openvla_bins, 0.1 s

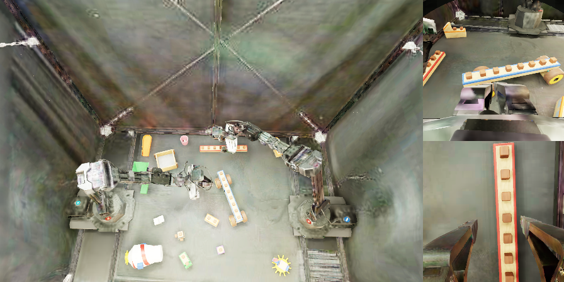R 53 29 1301, -46 42 78, -2 -88 47, 50. L -3 198 1176, 87 14 48, 10 89 -44, 0. Camera 1244, 2 -44 -90

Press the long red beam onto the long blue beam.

127 129 130 128 127 128 248 128 128 128 128 128 128 0
